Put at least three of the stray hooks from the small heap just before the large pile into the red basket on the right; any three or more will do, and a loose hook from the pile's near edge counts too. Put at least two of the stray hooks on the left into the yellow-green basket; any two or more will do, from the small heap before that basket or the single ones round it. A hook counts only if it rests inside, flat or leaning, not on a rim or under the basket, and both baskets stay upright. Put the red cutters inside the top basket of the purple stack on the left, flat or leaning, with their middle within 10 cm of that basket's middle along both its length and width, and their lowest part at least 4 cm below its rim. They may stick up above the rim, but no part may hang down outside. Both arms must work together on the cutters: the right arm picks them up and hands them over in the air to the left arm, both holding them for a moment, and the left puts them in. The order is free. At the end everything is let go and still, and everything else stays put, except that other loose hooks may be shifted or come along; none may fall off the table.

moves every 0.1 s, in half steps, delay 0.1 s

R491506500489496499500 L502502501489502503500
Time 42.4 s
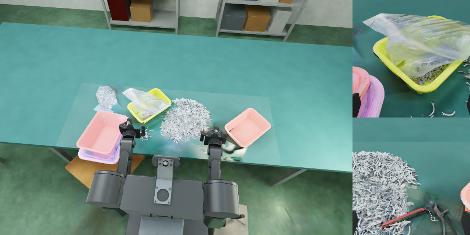C559 R558769392507537593600501492099e560779276 L443768403507537593600499492099e422779289

R478510502480490498500 L504508502476502503500
R469506506476486498500 L505492512474504506500
R466504508472484496500 L509484516472506505500
R468504508473484494500 L510486515469508506500
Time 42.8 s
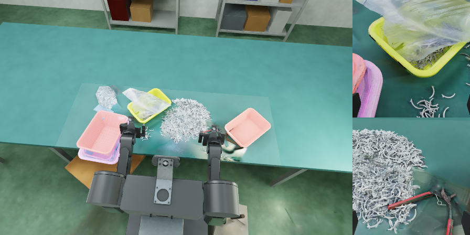C559 R553774391500558581600500500099e562779281 L444771403507561579599502490099e421778297

R467506507472482496500 L511490513469508506500
R467510507470484497500 L510494515469508506500
R468514508469486494500 L510500515466506504500
R459518507468486496500 L510504515465506506500
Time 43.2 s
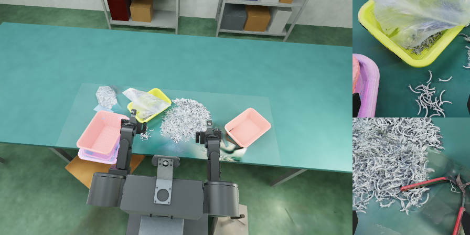C559 R547777390495576565600499509099e563778291 L446771404507579561599503484099e413771313

R453522506467488498500 L512502516465508506500
R443524508466492500493 L511506513463506505500e294342642
R433526506465496501493e584450592 L472510514464508528500e308308650
R418526507469500503489e664388645 L482512515465506522500
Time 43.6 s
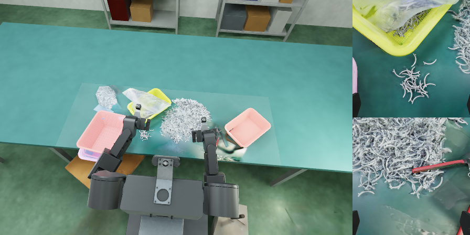C559 R536781390488588546599509510092e569772304 L446771405507591541598501481099e398755331

R454532500468496483493 L521518512464506512500
R467540498469506481487e587370653 L526538507472498510482e513432576
R443538500474508486491 L506542519484486512482
R425534500475506491487 L507552513503478504476
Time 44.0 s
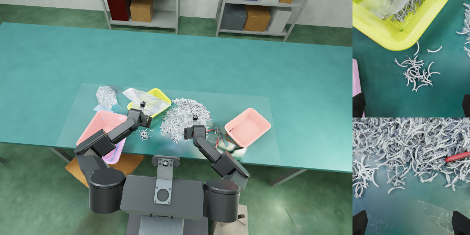C559 R528786390496596528600503503075e585753329 L450776407501597524598503482080e391737347

R425532500474510497492e444448593 L524558506519478499487e528526504
R426526505480508496487 L529562489521480495478e524534493
R429524509480510496492 L525566480519484499486
R429534500477512496488e422478555 L528560486524482497478
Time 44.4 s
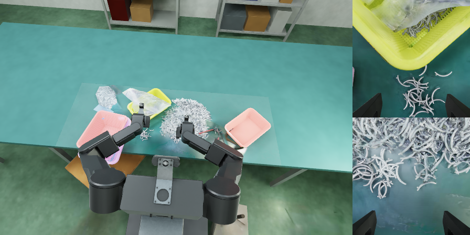C559 R513793388498600507600503490057e574745345 L453786411495589545600505501047e397743346

R437532506482510495493 L534560484523482495487
R459520507490506497500 L522544485511488497493
R480530503 L510542490506488497488
R494538503e487496507 L503536506514484499488
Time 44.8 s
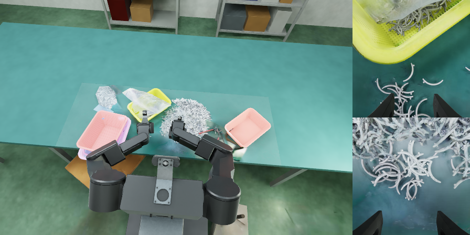C559 R507797390500600502599501486051e566744350 L457792410494583556600502508031e402752342

R491544495e487494507 L504548497511482497494
R496522500 L511542488502492496500
R493500508 L502530496496494498500
R490496506 L492520510
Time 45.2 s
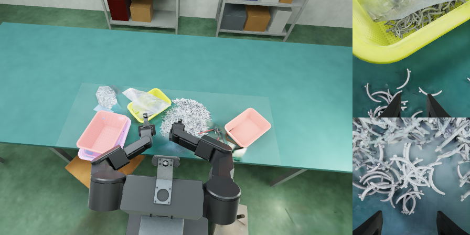C559 R507803389500600500599500485051e565743351 L458797410491579561599501514023e406757338

R490496506e494476519 L492524510
R488496505e495472522 L502524505498496499500
R498490512505496496500 L505524503
R497494505 L503528499
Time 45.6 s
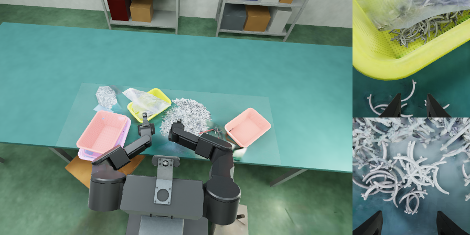C559 R506803389500600500599500485051e565741352 L457799413490578562599501515023e407757338

R496500500 L498530499495498497500
R495500502 L497526496495496497500
R495500502e499486511 L499520493495496497500
R495498502e499486511 L505516491
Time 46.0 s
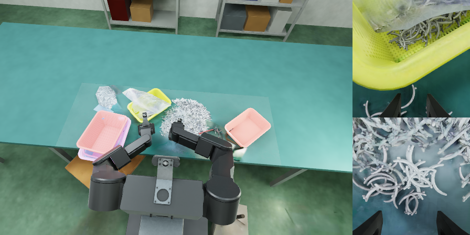C559 R506804388499600498599501485051e565740353 L457801414490578562599501515023e407758338

R499494506 L503514490
R498494508 L503514490
R497498505 L503514490
R495498504 L503514490
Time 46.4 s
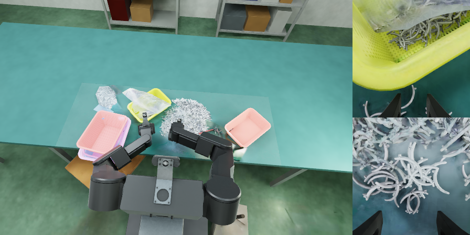C559 R506803389499600499599500485051e564739354 L457801414490578562599501515023e408758338

R495498504 L503514490
R497498505 L504510493
R497498505 L502506496
R495496504
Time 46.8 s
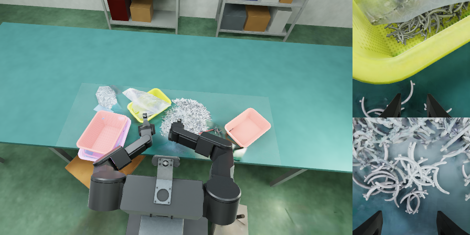C559 R506803389499600499599500485051e564739354 L457802413490579561599500516023e408758337

R495496504
R497496505
R497498505
R497498505
R495498504
R495498504
R497496505
R495504504 L498506504
R492512502 L496512507
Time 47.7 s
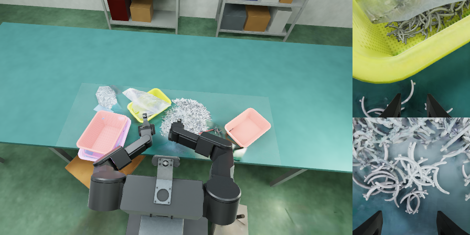C559 R506803389500600499599500485051e564739353 L457803413490579561599500516023e408759337

R493516501 L494516506
R492518498 L497516505
R490516497 L499512506
R487514499 L498510508
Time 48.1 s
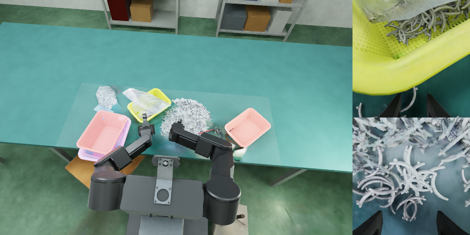C559 R507806389500600499599500485051e564740353 L456806414490579560599500516023e409759337

R487514499 L498510508
R485514498e487502502 L496510507
R487510499e491498504 L499506506
R490504501 L499504502
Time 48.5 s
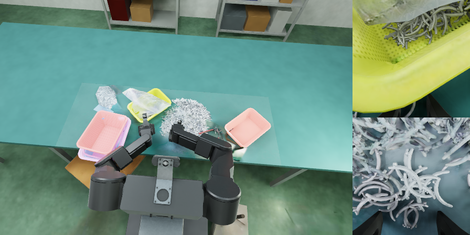C559 R506808389499600500599501485051e564741352 L456807416490579561599500516024e409760337

R491504500 L497504501
R491504500 L497504501
R491504500500496500460 L497504501499500502477
R491504500500496500460 L497504501499500502477
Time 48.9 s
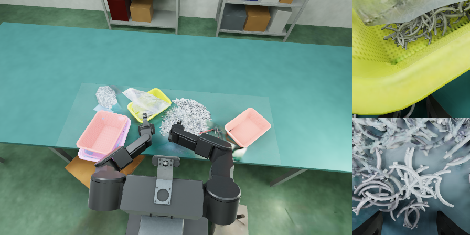C559 R506808389499600500599500485028e564741353 L456807416490579561599500517007e409760337

R489504499500498500463 L500504500499500502489
R491502500501498498483
R489504499500496500493
R489504499500496500494
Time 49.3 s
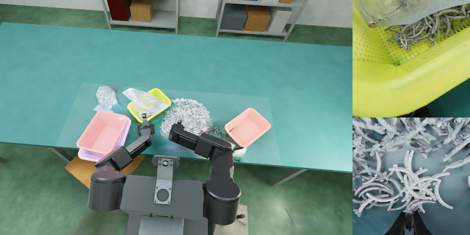C559 R506808389500600500599500485007e564740353 L456807416490579561599500517003e409759337

R489502499500498500494
R489476499 L502476501
R489450499 L502448501
R488432505504494500494 L504428505504504500498
R488428509506494501494 L502410517511506501498
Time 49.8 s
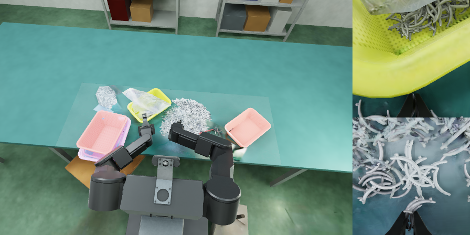C559 R505801389500600499599500484007e564737355 L457804413490582556598500518003e409758338

R495460504503494499494 L494428524512502502498
R502488501 L498456520509502500498
R507502499 L501480507
R507502499 L499482506506502501498
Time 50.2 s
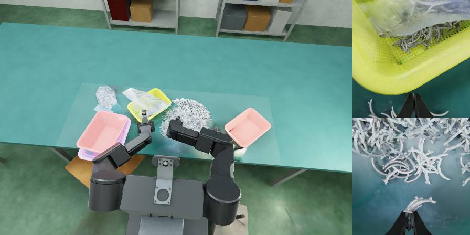C559 R504796389499600500599500486007e564733357 L456798415489581558598500518003e407756341

R507502499 L500482509506502501498
R504502500 L499482506
R504502500 L499482506
L498482508
R503502499 L498482508506502501498
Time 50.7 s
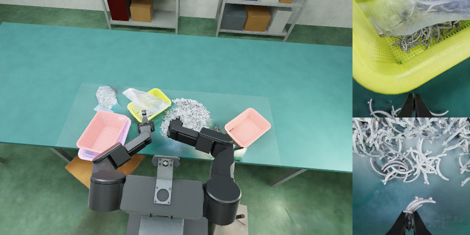C559 R504796389500600500599500486007e564733357 L456798415489581558598500518003e407756341

R504502500 L498482508
L499482506
R504502500 L499482506
R504502500 L498482508
R504502500 L498482508
L499484506
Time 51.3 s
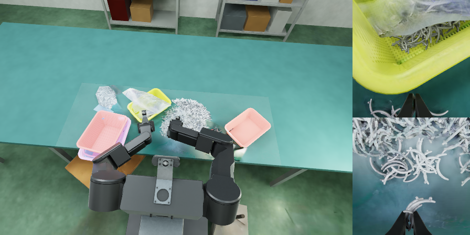C559 R504796389500600499599500486007e564733357 L456798415489581558598500518003e407756341

L499484506
L499484506
L499484506
L499484506
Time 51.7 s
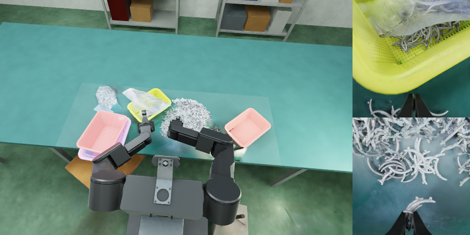C559 R504796389500600499599500486007e564733357 L456797415490580559598500517003e407756341

L497486505
L496488507
L496490507
L496490507
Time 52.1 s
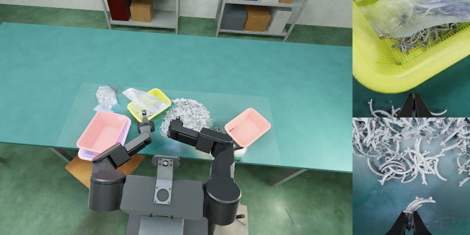C559 R504796389500600499599500486007e566732357 L456797415490580559599500517003e405754341

L497492505
R525480505502500501494 L500464496499512502498
R552460510504502500494 L503436486497524501498
R575446521507502499494 L500412500499534502498
R573446520507502499494 L502412508497536501498
R561456513506500501494 L505440532496536500498
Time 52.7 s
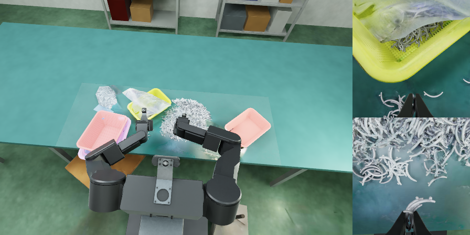C559 R517788392501600503599499485007e576726357 L457785413500583556600502496003e398747344

R555464512506500501494e551456494 L502468554496536500498
R559472514e551458490 L489488574496528503498
R567472523509500496494 L474494584495522504498
R568486517508502498494 L473496586493522505498
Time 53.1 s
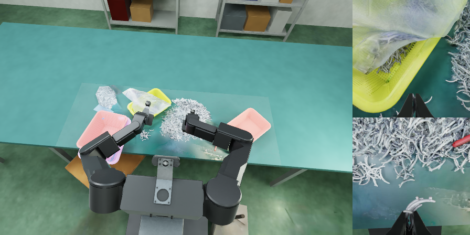C559 R531782395501600506599500486007e588718353 L461782424517586548593502464003e395737350

R566492513507502499494 L473496586493522505498
R568492517509502500494 L478498586494522503498e522464542
R568496517507502499494 L481502583492522502498e534464546
R569498515507504499494e543484471 L494516577490522501498
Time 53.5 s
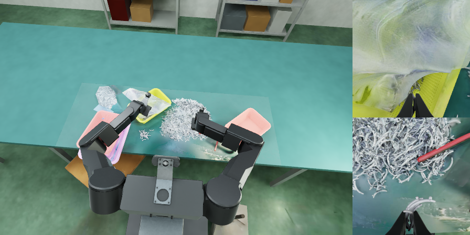C559 R543780398501599511599500486007e596716349 L458782436523588541585502447003e398730357

R569502515507504499494 L491516579492520502498
R576500515505504498494 L484544558492510502498
R578498520506504497494 L481570538495500502498
R575498521505506498494 L487580520494500503498
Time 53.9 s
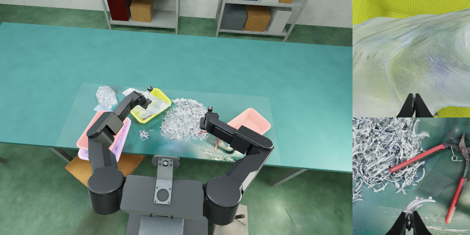C559 R555780400501599515599501487007e604713343 L458786449529588537577501437003e408725365

R576500519505506498494 L487580511493498505498
R578500520507506499494 L492574510
R577500517505506498494 L494562511
R576504512504506497494 L492534507
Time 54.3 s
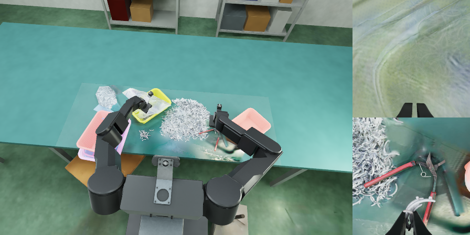C559 R569778404502598520599501486007e610711337 L458802449529590534577500436003e416726367

R573506513505506498494e522508469 L490510506
R577506513504506500494e522510469 L496494507502500501524
R582510513503508499494 L498492508502500501524
R584506514504508497494 L499492506502500501519
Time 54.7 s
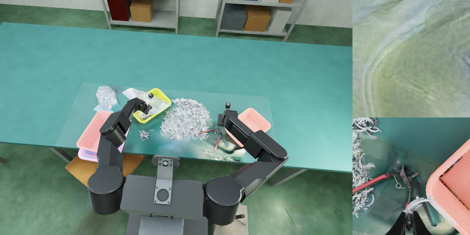C559 R582778407503597524599501486007e615710331 L458804449528590533577500437023e420727368

R581504515505506498494 L499492506
R577504513505506498494 L498462504
R581506510504508497494 L499434502
R554508505501508498494 L503438504505502496500
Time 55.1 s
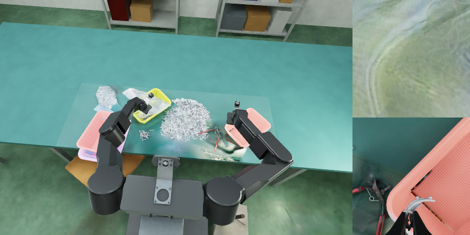C559 R597778410504596528599500485007e618708328 L456799449525591533578502437026e416726367

R548508504503508499494 L510438499503502495500
R545506509 L512430491
R556506506503504499494 L520416493504504493500e461502483
R573508508504508497494 L513430473502502496500e455514473
